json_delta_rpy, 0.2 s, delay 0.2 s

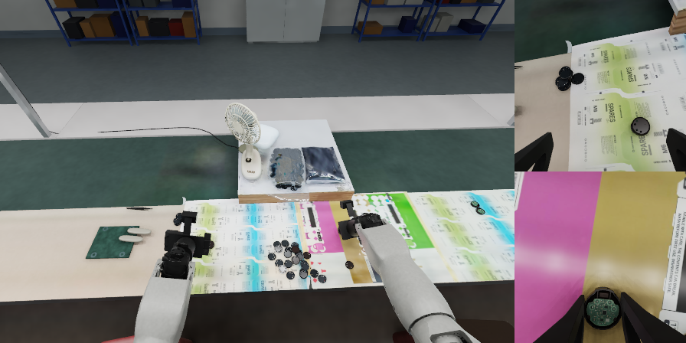R 687 -280 15, 46 10 -88, 21 -98 0, 29. L 588 279 149, 78 7 -63, -4 -99 -15, 89. Base. Camera 158 62 900, 69 0 -72, 0 -100 0

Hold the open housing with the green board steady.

{"right": {"position": {"x": -1.0, "y": 0.8, "z": 3.2}, "rotation": {"roll": 0.3, "pitch": 0.1, "yaw": 0.5}, "grip": 0.21}, "left": {"position": {"x": 2.5, "y": -1.7, "z": 2.7}, "rotation": {"roll": -0.1, "pitch": -1.1, "yaw": -0.4}, "grip": 0.57}}
